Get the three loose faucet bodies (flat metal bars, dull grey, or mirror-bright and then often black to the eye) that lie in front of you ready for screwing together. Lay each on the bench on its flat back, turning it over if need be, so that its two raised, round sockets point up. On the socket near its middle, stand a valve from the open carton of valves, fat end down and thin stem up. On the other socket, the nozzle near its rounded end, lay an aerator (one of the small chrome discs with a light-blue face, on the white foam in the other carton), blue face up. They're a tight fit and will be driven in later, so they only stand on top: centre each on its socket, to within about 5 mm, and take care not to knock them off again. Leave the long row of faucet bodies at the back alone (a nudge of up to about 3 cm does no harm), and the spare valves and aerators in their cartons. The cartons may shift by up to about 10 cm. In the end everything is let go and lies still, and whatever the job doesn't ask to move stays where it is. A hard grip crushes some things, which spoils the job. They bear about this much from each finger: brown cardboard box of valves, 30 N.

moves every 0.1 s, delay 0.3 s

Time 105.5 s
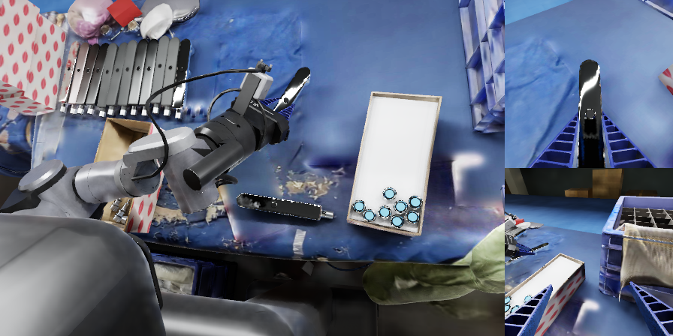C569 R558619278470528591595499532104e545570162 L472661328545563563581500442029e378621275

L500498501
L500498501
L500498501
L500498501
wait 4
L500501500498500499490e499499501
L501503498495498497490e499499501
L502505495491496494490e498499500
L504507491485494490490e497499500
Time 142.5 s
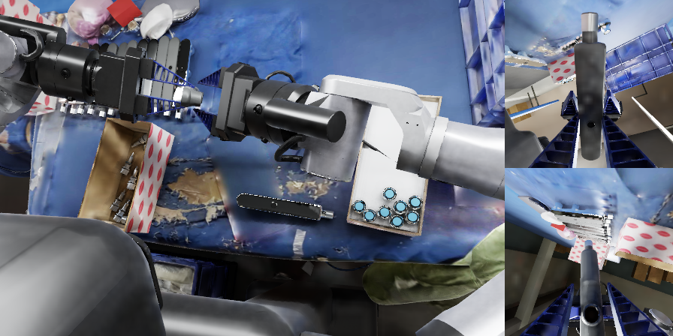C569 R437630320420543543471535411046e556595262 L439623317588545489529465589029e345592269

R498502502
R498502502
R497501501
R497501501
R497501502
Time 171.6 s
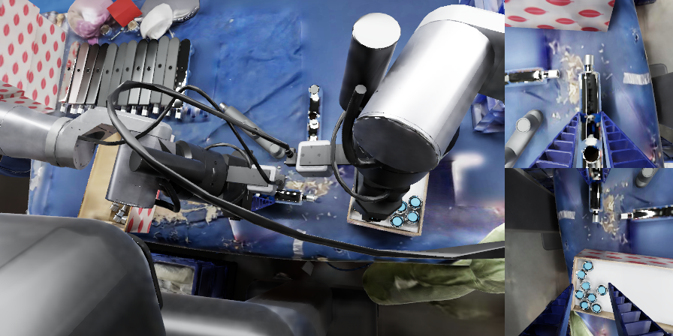C569 R506639275477596486511517598048e568564245 L465664279550586493486501401029e372575289

L499508500
L500503501500500500518
L500502500500500500517
L500501500500500500514
hold
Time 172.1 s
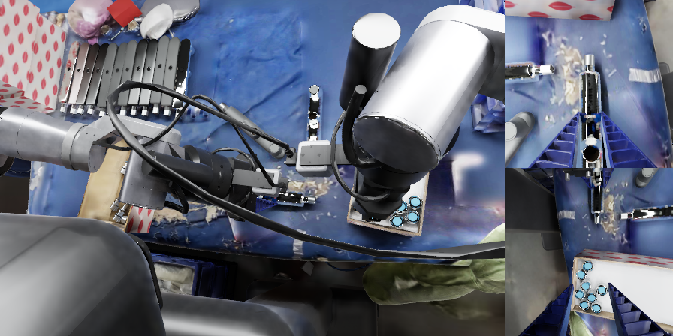C569 R506639275477596486511517598048e568564245 L465671280550586493486500401030e373580289

hold
hold
L497494500
L495488501
L489478505500499501500
L483472507500497502500
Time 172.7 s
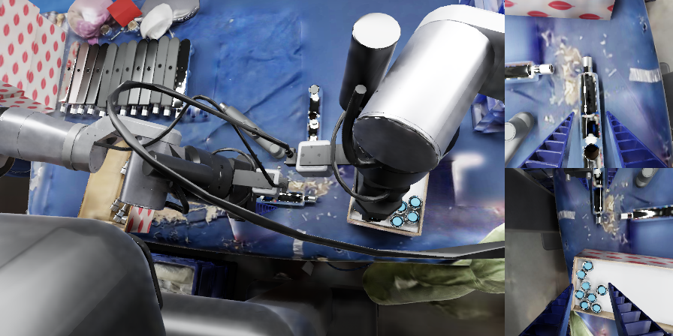C569 R506639275477596486511517598048e568564245 L464671279550586493486500401045e372579289

L477469513500493503500
L472470516498490504500
L471476518498488505500
L471482518498486505500
L479488511499490504500
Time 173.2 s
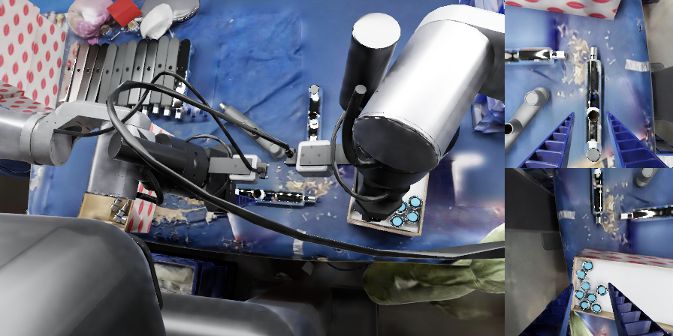C569 R506639275477596486511517598048e568564245 L456659283547588495495497400045e365570286

L478488510499489505500
L473486510497486506500
L480490509498490504500
L480490508499489503494
L471488508497484505494
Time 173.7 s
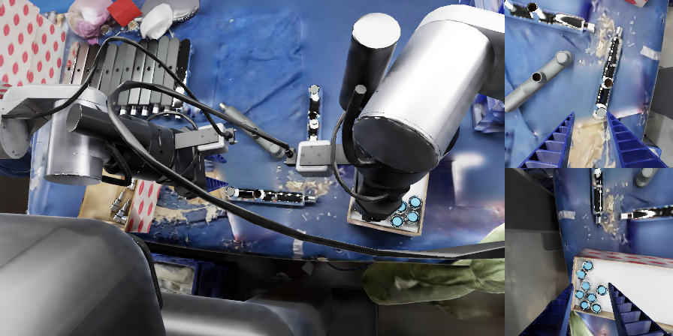C569 R506639275477596486511517598048e568564245 L442651290539592500518493402045e357562280

L481491505498490504500
L481492504499490504500
L473490504498485505500
L467489503497483506500
L468491500496483506500
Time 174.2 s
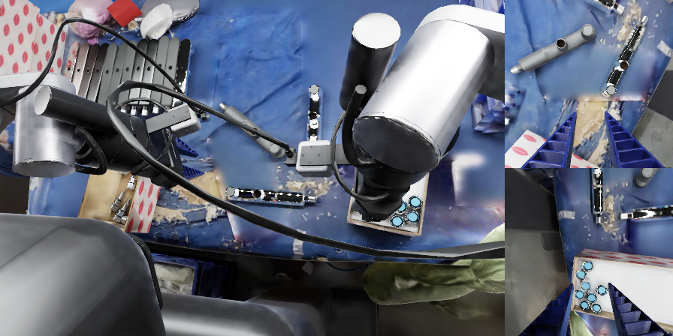C569 R506639275477596486511517598048e568564245 L431647293531595504539491409039e352557274

L468493499497482507495
L468494498497482507495
L468495496497483506495
L469496496497483506500
L469498495497483506500
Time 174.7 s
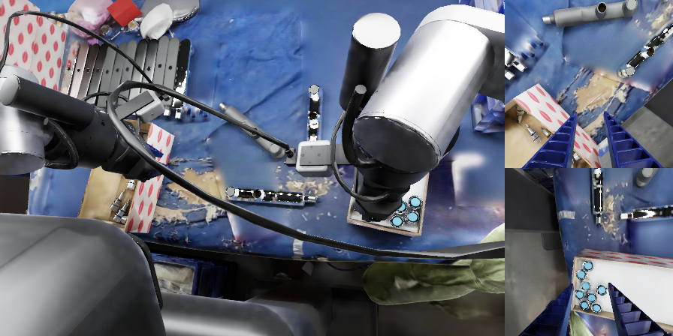C569 R506639275477596486511517598048e568564245 L415642294519598506567492426036e347554267

L469500495497482506500
L469502495497482506500
L470503495497482506500
L471504497497484506495
L475505498497486505495
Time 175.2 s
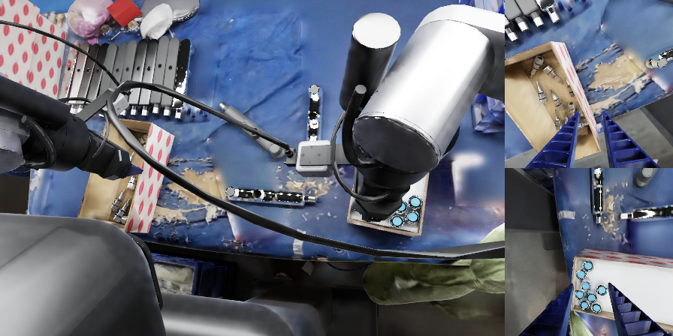C569 R506639275477596486511517598048e568564245 L399641292506600505588497452033e342553261

L480505499498488504500
L489503499499494502500
L491503499499496502500
L489504499499494502500
L489504499499494502500
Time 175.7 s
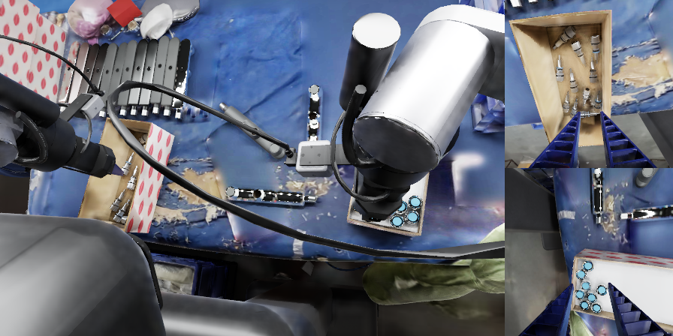C569 R506639275477596486511517598048e568564245 L387643291497600501597503475029e340553258

L491503500499495502500
L492502500499495502500
L494501500499497501500
L494502500500498501500
L493503499499497502500
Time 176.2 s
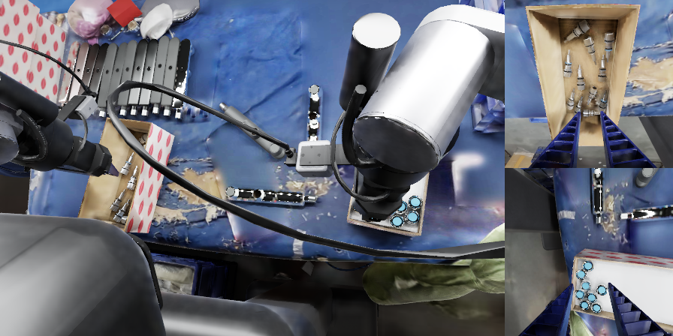C569 R506639275477596486511517598048e568564245 L383645291494600499599506484029e339554257

L494503499499497502500
L497501500
hold
hold
hold
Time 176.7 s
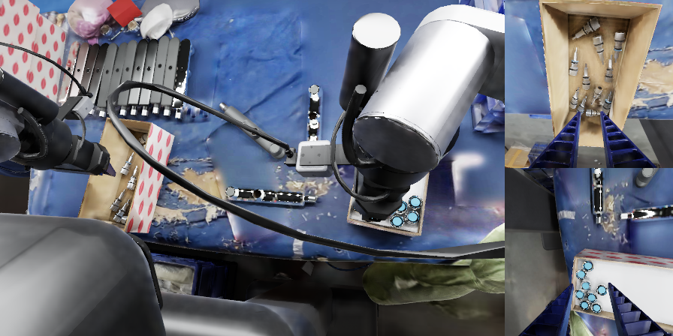C569 R506639275477596486511517598048e568564245 L380646291492600498599508488029e339554257

R504502501500499500481 L498506499500500500495
R509503503500498500480 L497512499500500500495
R509503503500499500488 L498512498
R509504503500499500500 L499512498
R510506502500498500500 L498514498501501499500
R511507502 L497515497
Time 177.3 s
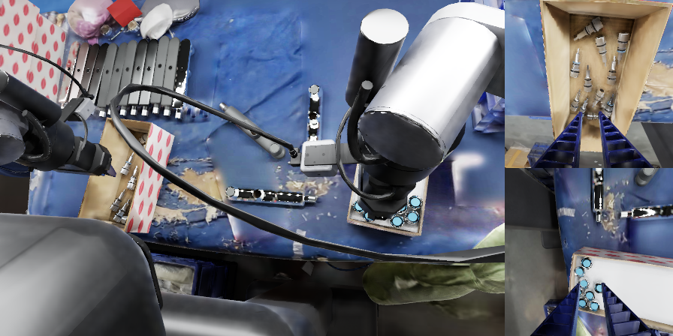C569 R508639275477596485508517598030e569564244 L379648291492600498599508489024e339555258

R510507502500499499500 L497514497
R510507503500498499500 L498514498
R510506503 L498515498
R508505502500499500500 L498511499
R505507500 L498511499
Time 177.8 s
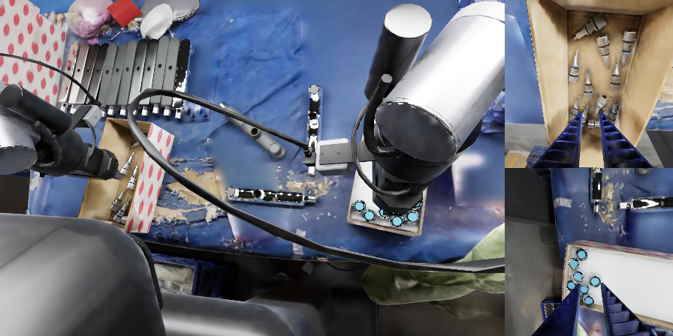C569 R512642277478596485505517598029e569564242 L378655291492600499599507488024e338557258

R504510499 L498513499e497510501
R504512499499499500500 L498515498500500500500e497511500
R503512499 L499514499
R502512499 L498514499501501500500
R502508499500499500500 L498511499
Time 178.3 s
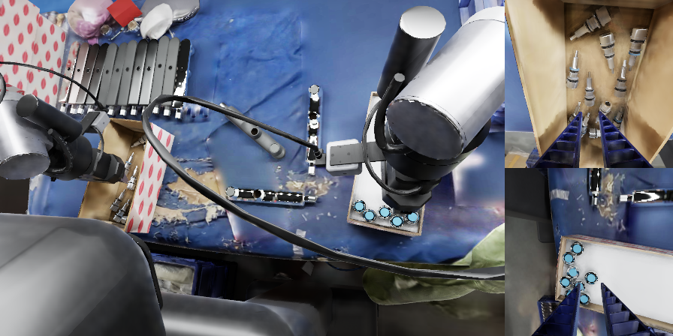C569 R515645277478596485503516599029e570565241 L377662290492600499599508488024e338560259

R500508498 L499511498
R498511498 L500513499
R498510497 L499512499
R499507497 L499509499
R499506498 L499507500
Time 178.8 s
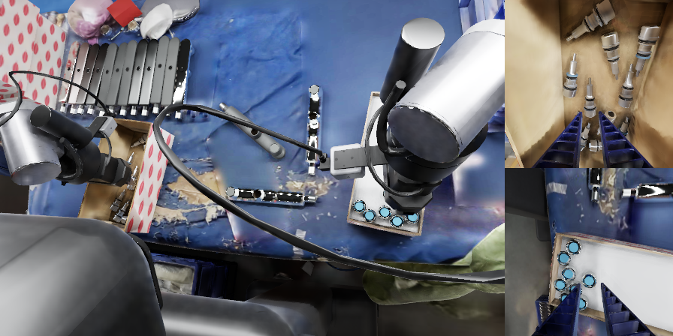C569 R516650277479596484502516599029e570567242 L377668290492600500599508487024e338563261

R499504498 L499504500
R500502499
R500501500500500500472 L500500500500500499476e497504497
R500501500500500500472 L500500499500500499476e497504497
R500501499500500500480 L499499500500500500482
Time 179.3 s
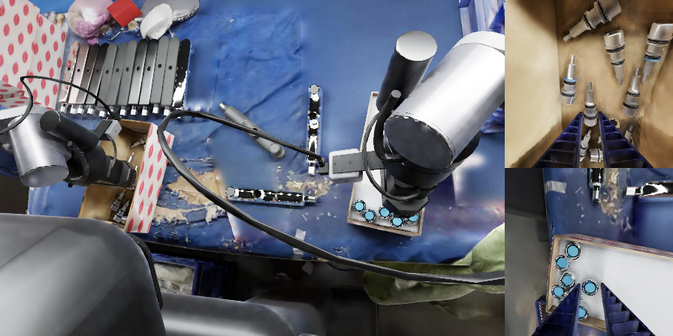C569 R515653277479596484502517599029e570568242 L376672290492600500599508487024e339564262

R500500499500500500480 L500499501500500500482
R500500500500500500480 L501500500500500500482
L501500500
R501496500 L501493500
R501492500 L501486500
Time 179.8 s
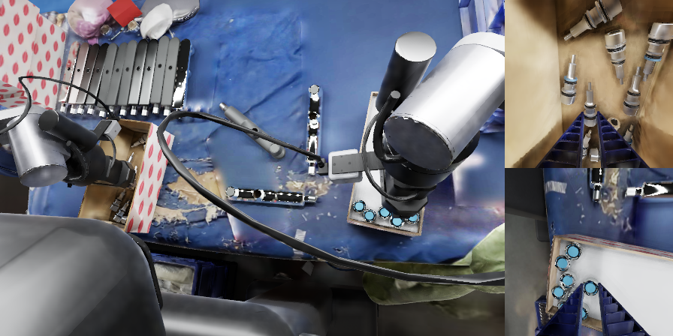C569 R515653276478596484501517599022e570568242 L376672290493600500599507487019e338565261

R500483501 L502472501
R499477501 L503462501
R490471507 L504451503
R481467512 L504444503
R474469517 L504448504
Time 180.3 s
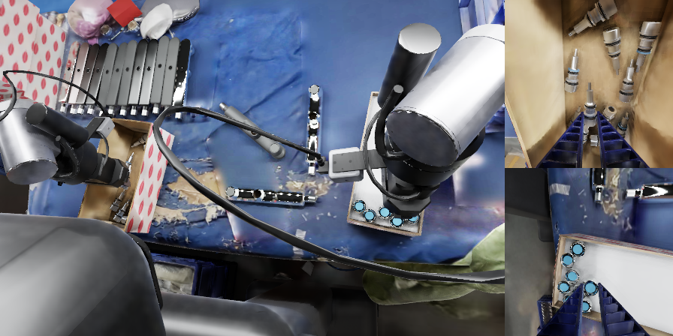C569 R515649276478596483502518598022e569567243 L377664289492600499599507487019e337562259

R473472517 L503455504
R478480513 L502468503
R486486509 L501478504
R494493504 L500489501
R497497502 L500496501
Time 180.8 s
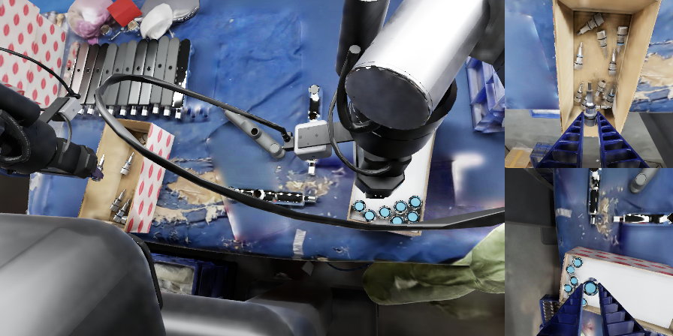C569 R505635282479596483502517598022e566566251 L378640289493600499599507487019e336555253

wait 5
L500500502e500500500
L501502508503500499490e500500500
L503505517506499498490e500501501
L504507524508499497490e500502502
L505509531510499497490e501502503
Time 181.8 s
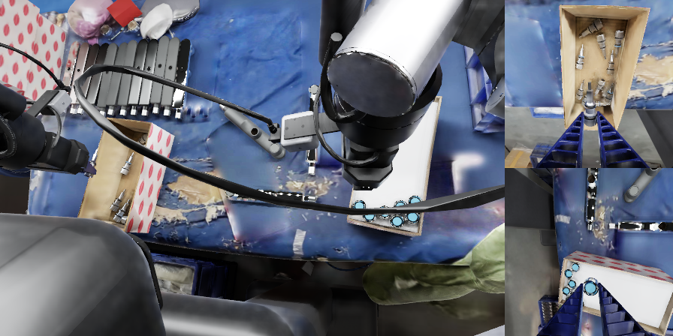C569 R503632283479596484501517599022e564566254 L378636291493600501599507487019e336554252

L506510538512499496490e501503504
L507509543514500495490e501503504
L507508546516501495490e500504504
L508506548517502495490e501504505
L510504549517504494490e501504505
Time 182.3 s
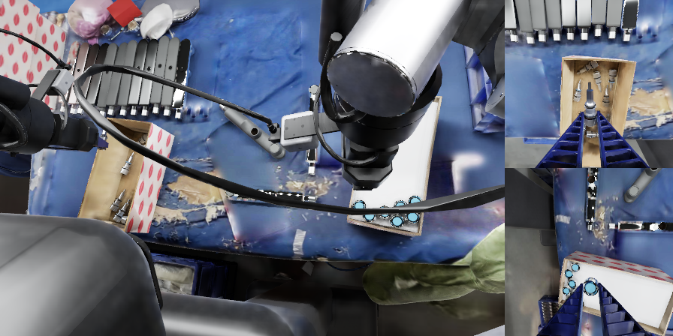C569 R503632283478596484501517599022e564566254 L382639307500598520599503489019e336555253

L512502549518506494490e501505505
L513500546518507494490e501506505
L517498541518509494490e501506505
L519496536517512494490e501506505
L523497528515514494490e501506505
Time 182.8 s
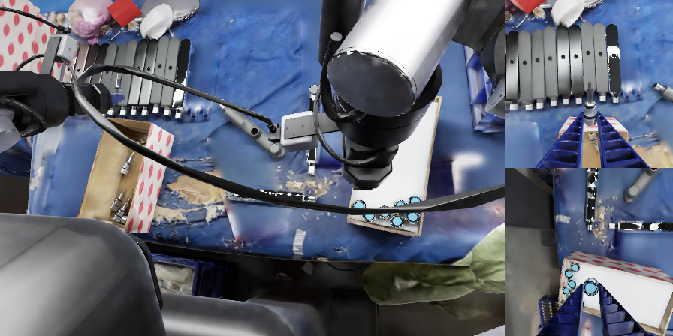C569 R503632283478596484501517599022e564566254 L388640333513585551598497480019e337557255

L524497521515515495490e501506505
L528499511513517495490e501506505
L529501501511519495490e501506505
L529504493509520495490e501506504
L528507484506520496490e501507504
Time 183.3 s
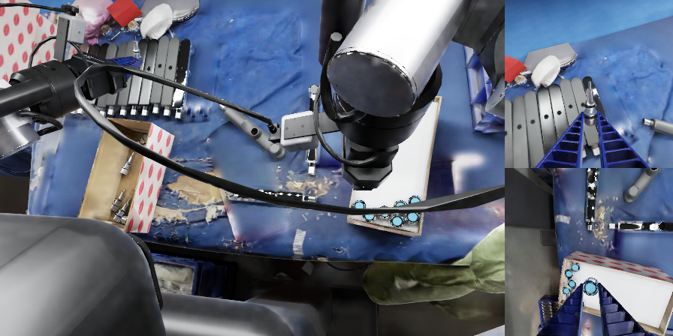C569 R503632283478596484501517599022e564566254 L401636349537564568589496455019e337559258

L527510477504521497490e501506504
L525511472503521497490e501506504
L521513468502520497490e500507503
L517514466500518498490e500506503
L512515465499517499490e500505503
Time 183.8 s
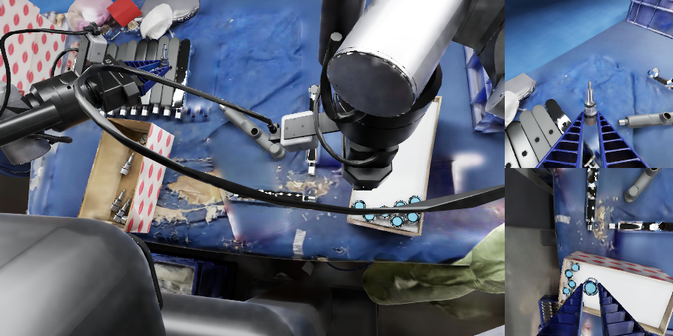C569 R503632283478596484501517599022e564566254 L417637342566550556565498424019e338562260

L510513466498515499490e500504502
L506513469497513499490e500504502
L504510474498511499490e501503502
L501509481498507500490e500502501
L501506488499504500490e500501501
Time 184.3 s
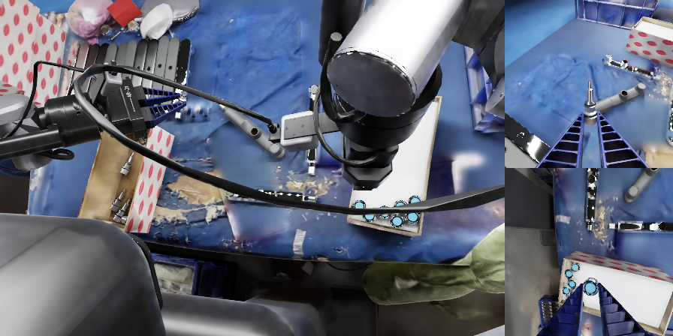C569 R503632283478596484501517599022e564566254 L424643325582547532538496407019e338565261

L501503495e500501501
L500502498
hold
hold
hold
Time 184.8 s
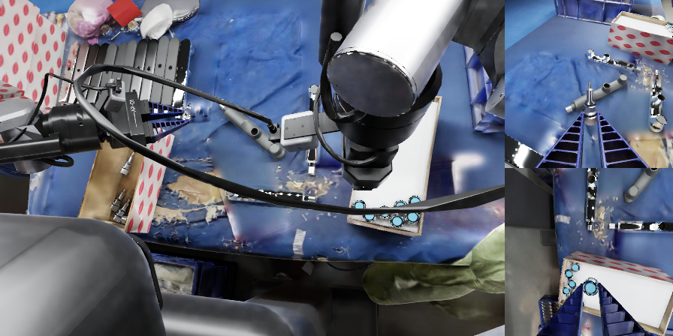C569 R503632283478596484501517599022e563567255 L425646318585547523529494405019e338565261

R495502504500502500490e497502504
R482509514500506501490e490508516
R466519526499510502490e480515529
R452527531499513502490e470519537
R444532532499515501490e461520540
R442535528499515500490e456519538
R447533523500513498490e455515532
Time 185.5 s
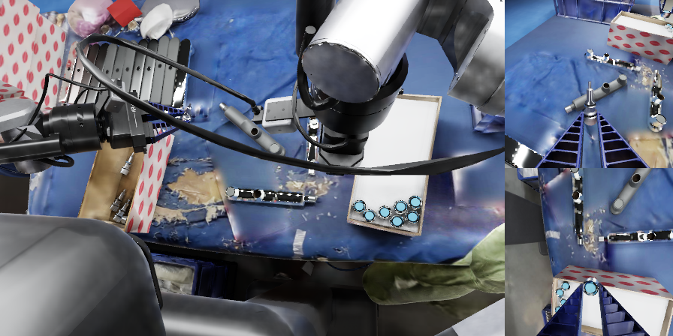C569 R493637291475596486512517598022e557571263 L425646318585547523529494404019e338566261

R459527516500509497490e461511523
R475517510501505498490e475506513
R491508505e491502504
R499502501
hold
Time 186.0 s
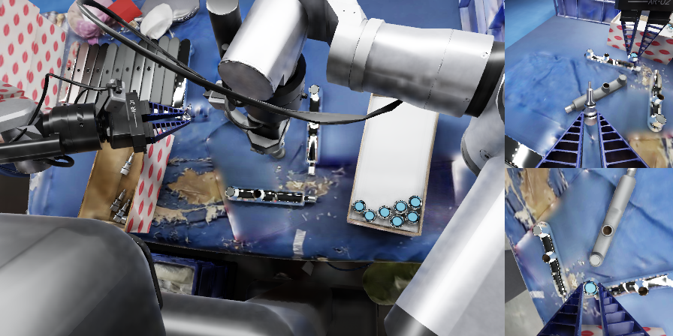C569 R467652303474596491534517592022e538578279 L425646318585547523529494404019e338566261

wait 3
R499506501
R497511501
R496515499
R497516499
R497516499
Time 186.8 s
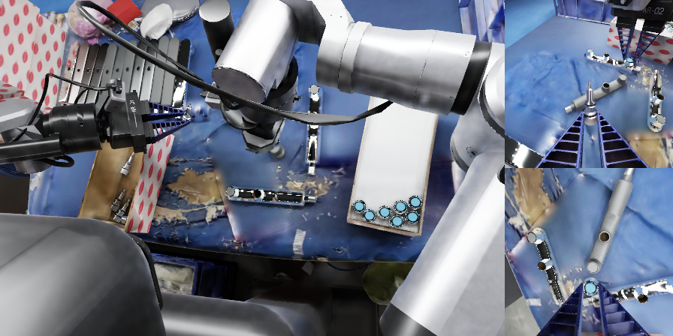C569 R465655304474596493535516592022e536579280 L425646318585547523529494404019e338566261

R497511500
R498511499
R498513500
R499511499
R499506499
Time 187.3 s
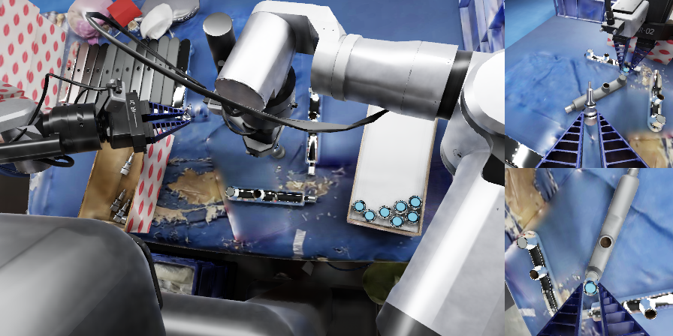C569 R464661305474596493535516592022e534583281 L425646318585547523529494404019e338566261

R500503499
R500502499
R500502499499500500514
R500501499499500500513
R500501498499500500510
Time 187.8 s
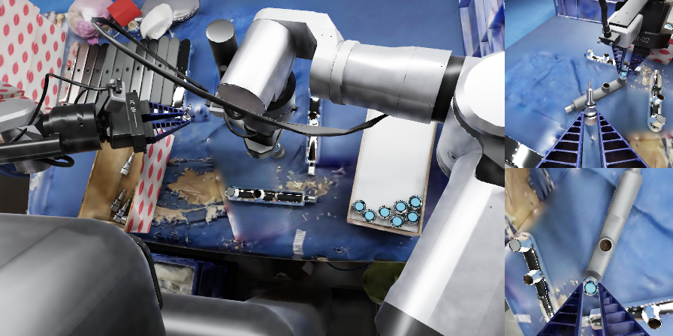C569 R463664305474596493535516592022e533584281 L425646318585547523529494404019e338566261

hold
R501495500
R502488501
R499478508501501502500
R495473513501501505500
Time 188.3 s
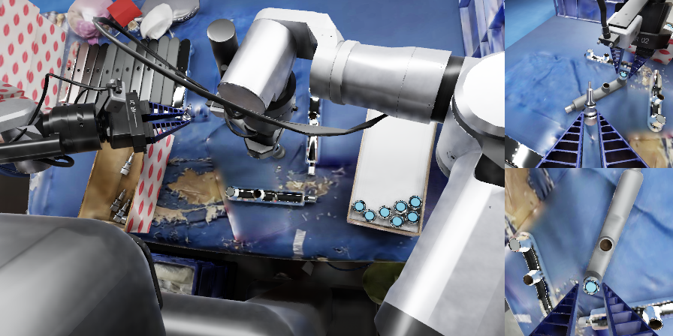C569 R463664304475596492535517592033e533584281 L425646318585547523529494404019e338566261

R487471520501502509500
R482472526500503511500
R484481521500503510500
R487490514500503509500
R489495509500503508500
